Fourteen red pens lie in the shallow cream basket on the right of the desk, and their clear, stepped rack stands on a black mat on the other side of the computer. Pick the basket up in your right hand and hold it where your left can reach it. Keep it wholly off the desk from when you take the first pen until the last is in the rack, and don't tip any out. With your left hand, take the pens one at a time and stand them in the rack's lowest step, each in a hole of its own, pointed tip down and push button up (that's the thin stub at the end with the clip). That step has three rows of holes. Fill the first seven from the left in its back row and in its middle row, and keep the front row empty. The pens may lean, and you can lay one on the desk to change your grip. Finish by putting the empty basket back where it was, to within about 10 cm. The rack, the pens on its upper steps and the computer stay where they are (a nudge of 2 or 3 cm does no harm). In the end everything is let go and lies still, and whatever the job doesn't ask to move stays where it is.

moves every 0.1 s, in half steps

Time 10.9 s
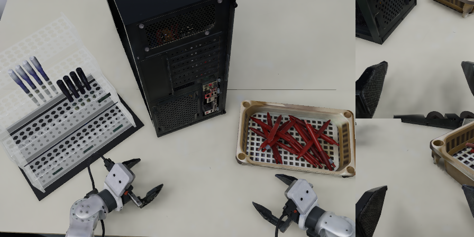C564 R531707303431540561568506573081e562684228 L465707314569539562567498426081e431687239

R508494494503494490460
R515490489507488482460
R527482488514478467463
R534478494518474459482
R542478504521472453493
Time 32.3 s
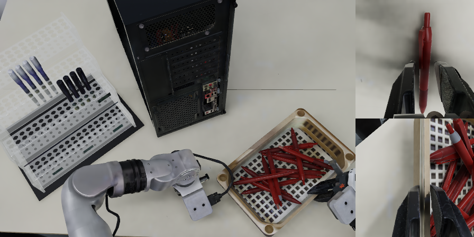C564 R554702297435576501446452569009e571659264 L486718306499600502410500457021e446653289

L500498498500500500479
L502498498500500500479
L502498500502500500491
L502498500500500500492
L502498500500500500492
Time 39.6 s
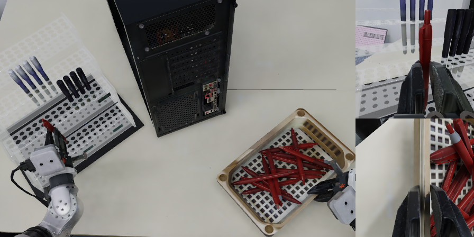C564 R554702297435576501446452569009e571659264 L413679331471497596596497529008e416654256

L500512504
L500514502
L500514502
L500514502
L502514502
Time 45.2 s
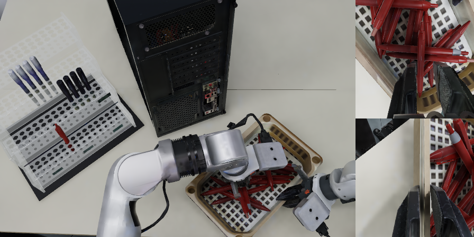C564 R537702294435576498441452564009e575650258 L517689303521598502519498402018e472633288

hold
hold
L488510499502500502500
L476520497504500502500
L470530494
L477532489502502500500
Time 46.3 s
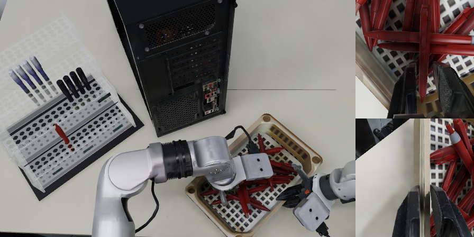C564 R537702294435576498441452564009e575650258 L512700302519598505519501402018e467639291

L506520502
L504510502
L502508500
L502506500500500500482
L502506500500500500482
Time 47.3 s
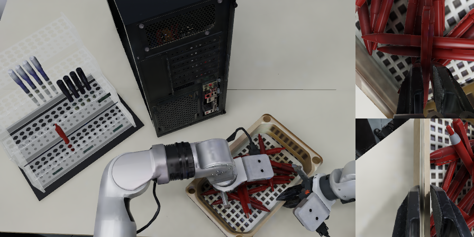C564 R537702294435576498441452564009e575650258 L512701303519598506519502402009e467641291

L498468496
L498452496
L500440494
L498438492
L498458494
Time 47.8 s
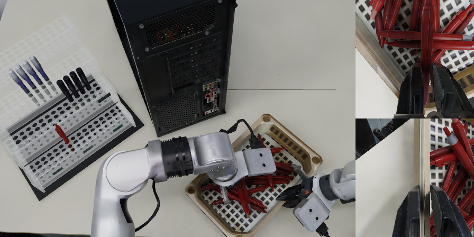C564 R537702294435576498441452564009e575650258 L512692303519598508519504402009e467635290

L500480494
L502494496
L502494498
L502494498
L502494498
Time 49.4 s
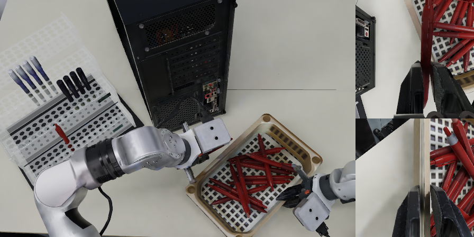C564 R537702294435576498441452564009e575650258 L496679315544585530539512409009e440635283

L445470545541472451492
L439468546543466453492
L436472538544462459492
L430472536544458461492
L424474531544454465492
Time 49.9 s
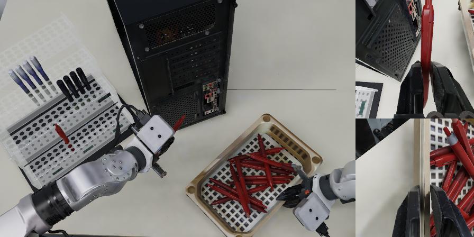C564 R537702294435576498441452564009e575650258 L477677325548556567572518433009e421642266

L415474525544452467492
L407476518544450469492
L394486508540448472492
L382490497541446474492
L373490489541444476492
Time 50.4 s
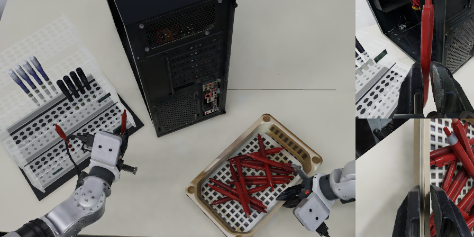C564 R537702294435576498441452564009e575650258 L451676328520525595596514476009e416642253

L365490480539444478492
L358490472537442478492
L356498472535444480492
L358504474533446480492
L384514499521462487492
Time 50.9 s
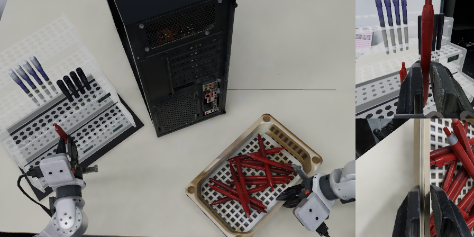C564 R537702294435576498441452564009e575650258 L421675325479499598598500521009e416647252

L403520520512474491492e498546502
L439520518504486496492e498534498
L471506510502494498492
L494488504
L500504498
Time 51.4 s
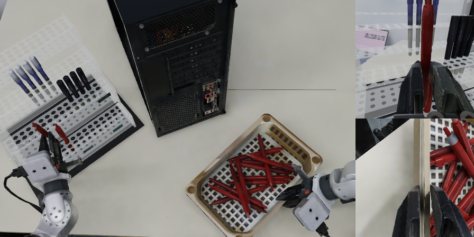C564 R537702294435576498441452564009e575650258 L411677327471496596596496529009e415652252

L500504496
L500506496
L500506496
L500504496
hold
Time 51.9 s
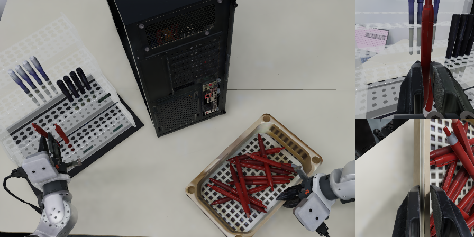C564 R537702294435576498441452564009e575650258 L411678327471497596596496529009e415652252

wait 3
L496504504
L494508508500498502492
L495510512
L493510510
L492510508
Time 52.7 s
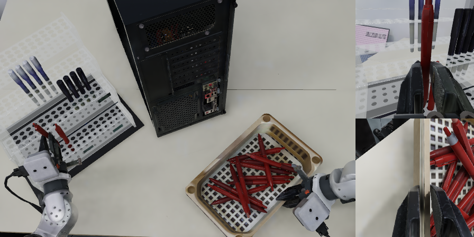C564 R537702294435576498441452564009e575650258 L410680328470497595595497530009e416654253

L494512508
L496514506
L498508504
L498508504
L500512504
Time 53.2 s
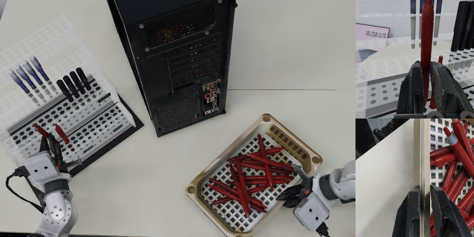C564 R537702294435576498441452564009e575650258 L409682329470497595595497530009e416657253

L500514504
L500514502
L500514502
L502514502
L502516502
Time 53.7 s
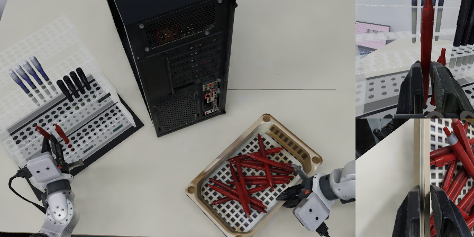C564 R537702294435576498441452564009e575650258 L409685330469497595595496531009e416660254

L502518502
L502516502
L504516502498502502492
L504516502496502502492
L506516504
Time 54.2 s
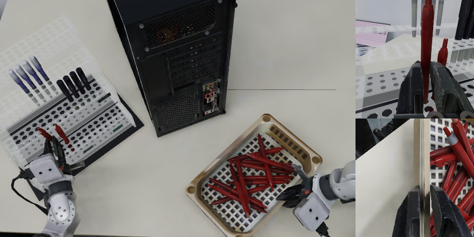C564 R537702294435576498441452564009e575650258 L409688330469498595595497531009e417662255

L504518504492502502492
L504518506492502502492
L504516506492502502492
L504516506492500502492
L504518506492500502492
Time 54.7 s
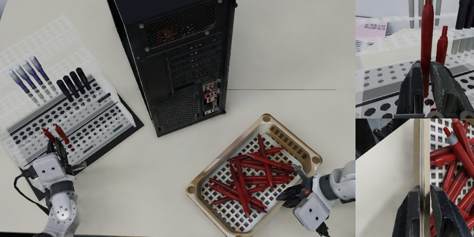C564 R537702294435576498441452564009e575650258 L409692330470502595595500530009e417662255

L504518506492500500492
L504520504492502500492
L504520504492502500492
L504518504492500500492
L504520504494500500492
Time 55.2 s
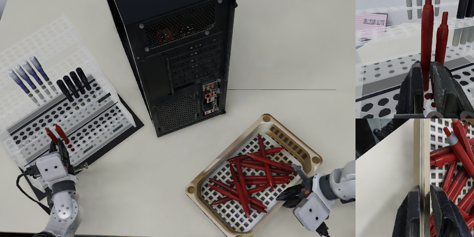C564 R537702294435576498441452564009e575650258 L410695331470506595595503530009e418663255

L504520502
L502518502
L502512502
L502506500
L502504500
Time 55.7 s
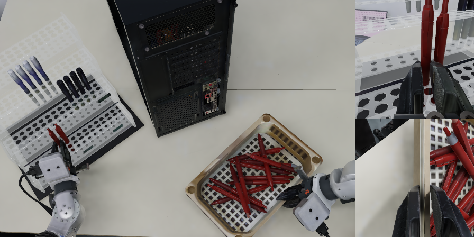C564 R537702294435576498441452564009e575650258 L410697331470507595595503530009e418664256

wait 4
R494500498500496500493 L502502500498500500514
R488500499500492500493 L500502500498500500509
R476500495500486500493 L521494477500508508506
R470500494500480500493 L539482456503516518500
R463502492500476498493 L568480462506532534500
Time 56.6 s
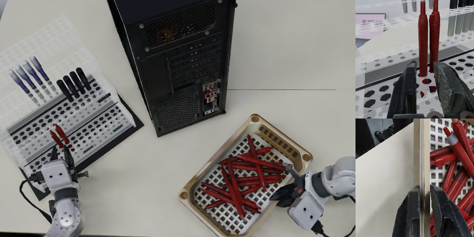C564 R532701294435576493436451559009e573651261 L413696327474506597596510525018e417663254

R463504492498474498493 L583480485509544546500
R461504490498474498493 L586484501511550555500
R461504492498476498493 L584486505512550559500
R462502494500476498493 L582490503514550559500
R458502494498476500493 L582492501515552557500
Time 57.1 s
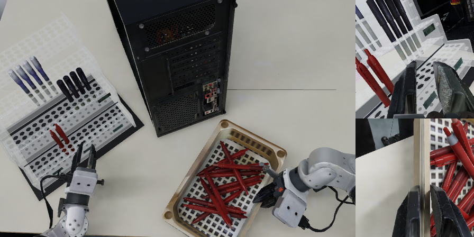C564 R523702293439576480425451545009e570654267 L431692327512493599588547493018e417662256

R460500494498476500493 L578494501517552557500
R464500494498478500493 L578494499517552557500
R472500498500482500493 L576494500519552557500
R478502497500486500493 L574494498519552555500
R488500499500492500493 L570496498519552555500
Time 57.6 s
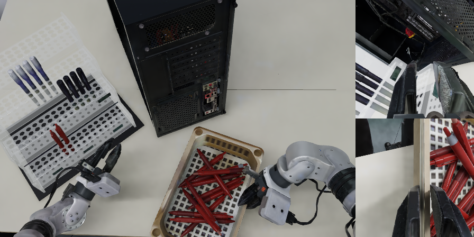C564 R516702292442576471420451534009e566656272 L447690327550493586557578474018e419662259

R496500500 L568496496519552553500
R498500500 L566498494521552553500
L564500492521552553500
R496498498 L560500490521552553500
L558500491521550553500
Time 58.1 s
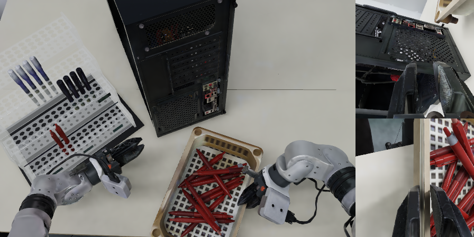C564 R516702292442576470419452533009e565656273 L464689326583510555505597475018e422659267

L555500489521550553500e518488533
L555500487523552553500e522486535
L551498487523552551500
L549496487525552551500
L547500485523552551500
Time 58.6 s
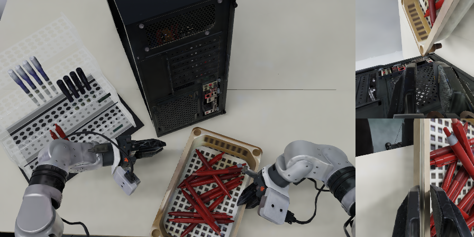C564 R516702292442576470419452533009e565656273 L476689323589538524461592500018e427654276

L547500483521552551500
L543504481519552553500
L539504482521552553500
L537504480521552555500
L535502480521550553500
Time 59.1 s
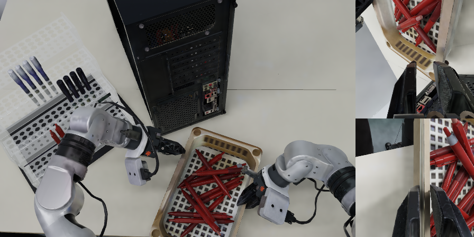C564 R516702292442576470419452533009e565656273 L486689319572569499435568536018e438646285

L533504480521550555500
L531504482523550555500
L527504482523550555500
L525502484525550553500
L523504485525550553500e580450501
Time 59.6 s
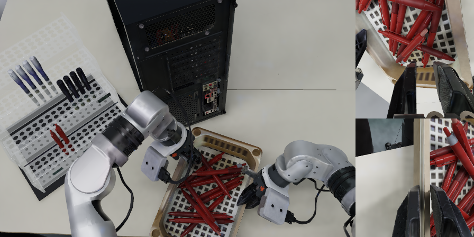C564 R516702292442576470419452533009e565656273 L494689314536593491437532571018e454638289

L525504486527550552500e586450495
L523506487527550552500
L523508483525550551500
L519506491529550548500
L518504493529548548500
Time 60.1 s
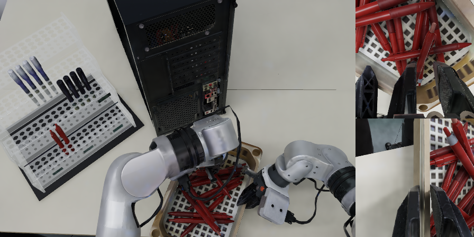C564 R516702292442576470419452533009e565656273 L501691309498600503467497594018e473631287

L512502497526540541500e572478466
L508498502524534535500e562478464
L502500504513518519500
L496502506507506510500
L494496508
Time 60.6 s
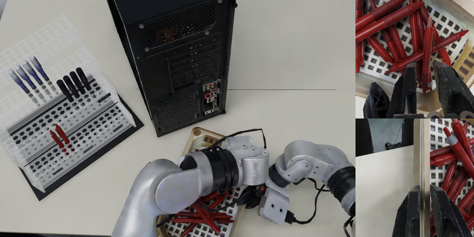C564 R516702292442576470419452533009e565656273 L503692307482597514488483598018e483628282

L498496506
L498496508
L498494508
L498496506
L500496506
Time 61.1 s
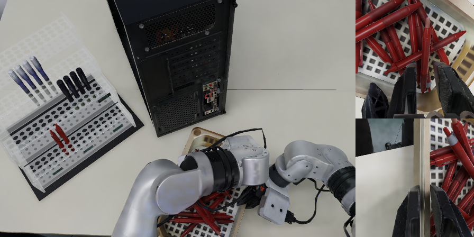C564 R516702292442576470419452533009e565656273 L503692308481597515487482598018e483628282

L500498504
hold
hold
hold
hold
L496512502502502502500
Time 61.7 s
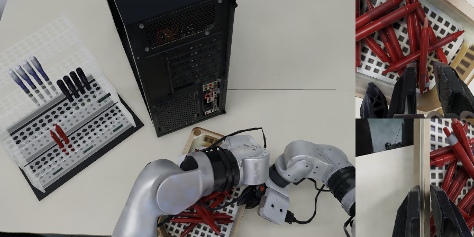C564 R516702292442576470419452533009e565656273 L502691309481597516488481597018e483628282

L492526506504502504500
L490540507
L490548503500502502500
L492540502
L494532500e504508502
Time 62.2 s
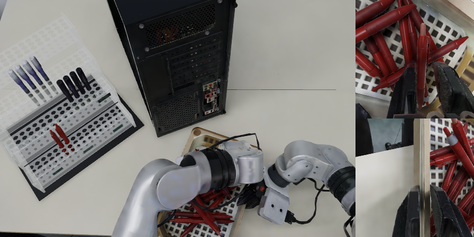C564 R516702292442576470419452533009e565656273 L500699311479596520489477597018e483633284

L496522498e506502498
L498520496
L496514498
L498510496
L498508496496498500482
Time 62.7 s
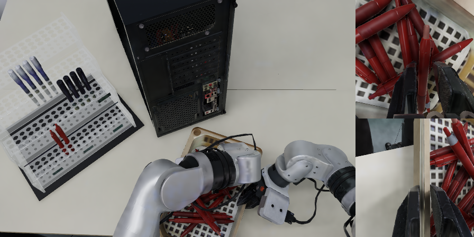C564 R516702292442576470419452533009e565656273 L500701311480596520490477597014e483633284

L498506496496498500482
L500506496498498500491
L500506496498500500491
L500506496498500500491
L500496494
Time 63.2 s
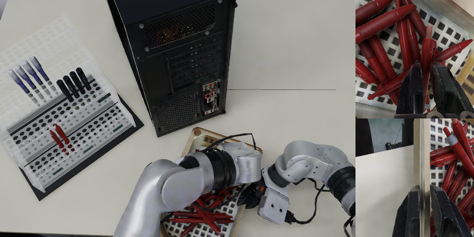C564 R516702292442576470419452533009e565656273 L500701311479596520489478597009e484633284

L500488494
L502470492
L502454496
L504444496
L502440496
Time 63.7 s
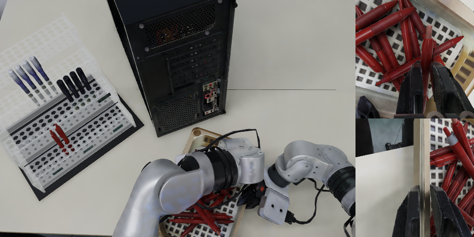C564 R516702291442576470419452533009e565656273 L501694310479596518489479597009e484629282

L502460498
L498480500
L498494502
L498496502
L498494504
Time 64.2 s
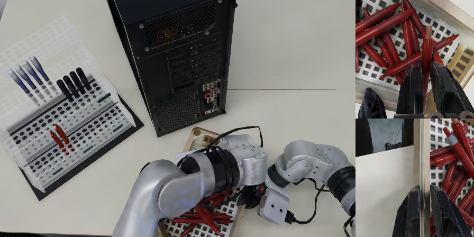C564 R516702292442576470419452533009e565656273 L501691309479596518489480597009e484626281

L498494504e504492492
L500496504
hold
L500504498
L500502498
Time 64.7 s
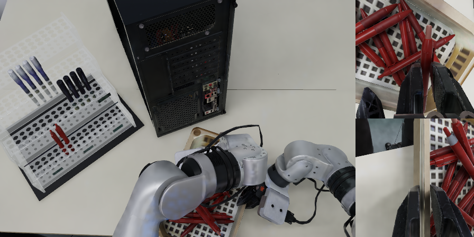C564 R516702292442576470419452533009e565656273 L501690310479596519489479597009e484625280

hold
hold
hold
hold
L496498500493490490491
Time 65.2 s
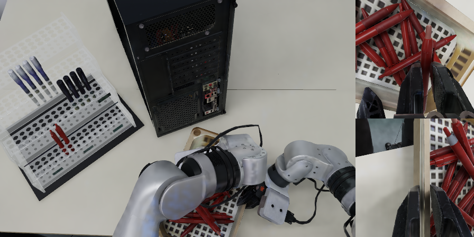C564 R516702292442576470419452533009e565656273 L500690310480596518488479597009e483625280

L490496497487480483492
L486494495476466469491
L485494491470460462492
L485492489465456456491
L487492487463456454492
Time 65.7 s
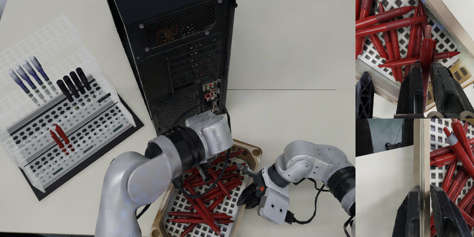C564 R516702292442576470419452533009e565656273 L495689310501600497458503591009e471625284

L487488489463456452492
L489488489465458450492
L489486489465458450492
L491486484465460448492
L491484484465460448492
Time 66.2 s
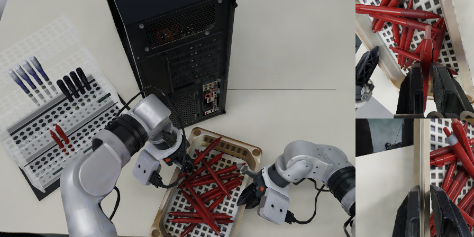C564 R516702292442576470419452533009e565656273 L489688309540589479437543565009e453629286

L491482486467460446492
L491480486467460446492
L491478486467460444492
L491478488469460444492
L489476491469460444492
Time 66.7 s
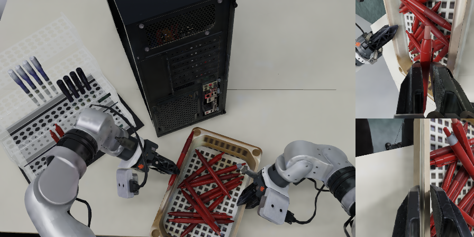C564 R516702292442576470419452533009e565656273 L482687306576562481444578526009e437636282

L488472495471458446492
L484472497471456446492
L480470499471454446492
L476470501473454446492
L472468508475452445492
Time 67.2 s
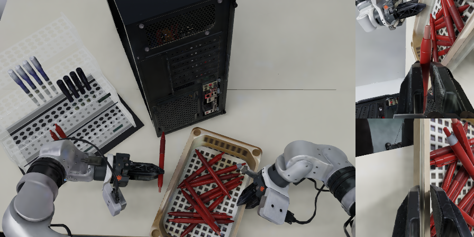C564 R516702292442576470419452533009e565656273 L474684306596528504472595490009e427643275

L471468510475450445492
L467466514475450445492
L463466516475448445492
L457466519475446447492
L453468519475446447492
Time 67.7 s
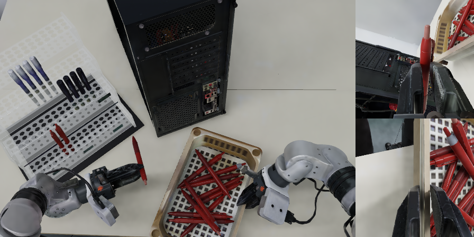C564 R516702292442576470419452533009e565656273 L464681308592500540515593467009e421647267

L449468519477446447492
L447470517475446447492
L441470518475444447492
L439474520475444445492
L435476520475444445492e488502467
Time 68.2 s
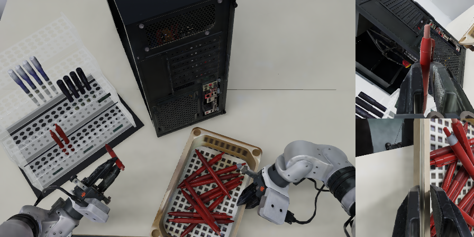C564 R516702292442576470419452533009e565656273 L451677311564484575559573466009e418647261

L433478518473444448492e488498465
L429470520477444447492
L433470522479446445492
L423484517475446445492
L421488515475446445492
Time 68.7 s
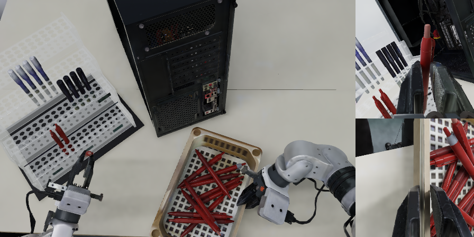C564 R516702292442576470419452533009e565656273 L435673315522485596590541486009e416645254

L417488513479446443492
L413488513481444441492
L407496516483446443492
L401502518485446445492
L410516533490460459492
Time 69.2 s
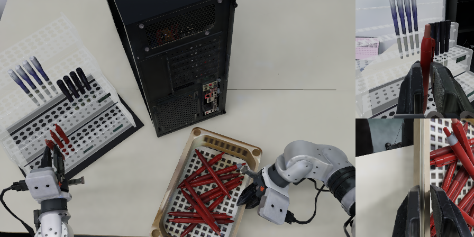C564 R516702292442576470419452533009e565656273 L416672318479498598598504521009e416641250

L419520547494472470492
L450512537499486486492
L473498516502492492492
L494494504
L500494504
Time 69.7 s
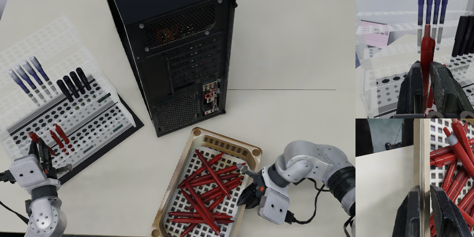C564 R516702292442576470419452533009e565656273 L408675323470503595595497530009e416642253

L502494504
L504492504
L502494502
hold
hold
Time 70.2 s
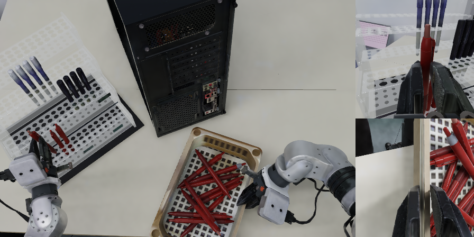C564 R516702292442576470419452533009e565656273 L408674324471502596595495529009e416642253

hold
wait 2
L498504504500500504492
L495504510500498508492
L493504512503498510492
L491502513502500506492
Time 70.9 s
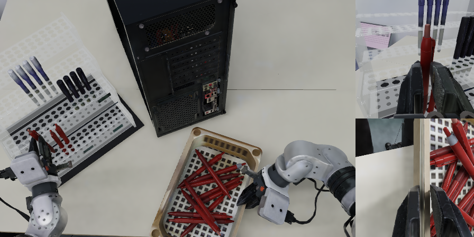C564 R516702292442576470419452533009e565656273 L407675325470502595595498530009e417643255

L493502512
L490500509
L492506504
L496510504
L498512502
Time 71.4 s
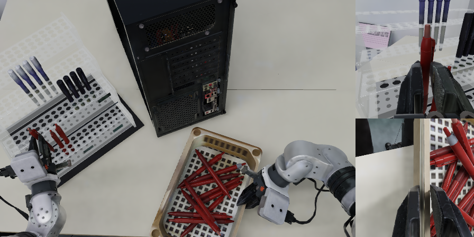C564 R516702292442576470419452533009e565656273 L406677326471501596596498529009e417645257

L498512502
L498512502
L498512502
L496512500
L496514500
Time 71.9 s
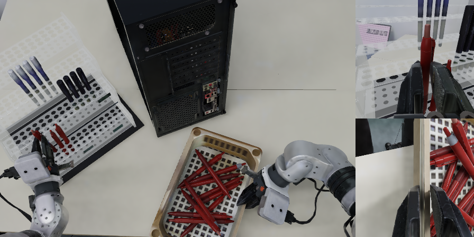C564 R516702292442576470419452533009e565656273 L406680327471501596596498529009e417647259

L496514500
L496512502498498502492
L496512502
L498514504496498502492
L498514504494500504492e498508494
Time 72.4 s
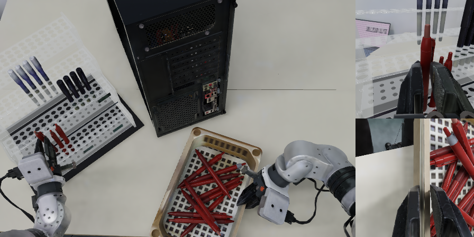C564 R516702292442576470419452533009e565656273 L406683327471502596596499529009e418650260

L498516504492500504492e498506492
L500512506492500504492
L501508510494500502492
L502512508494502502492
L500510508494500502492
